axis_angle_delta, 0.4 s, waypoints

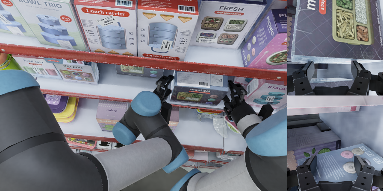R 489 -249 419, 86 30 -41, -42 -1 -91, 60. L 487 -35 414, 80 -46 -37, -42 -1 -91, 59. Camera 78 31 1291, 38 3 -93, 11 -99 2

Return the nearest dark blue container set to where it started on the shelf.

right position: -0.2 0.0 -0.1; rotation: 0.68 0.08 0.73 1.0; gripper: 6.0
left position: -0.2 -0.2 0.1; rotation: -0.65 -0.18 -0.74 1.1; gripper: 6.0
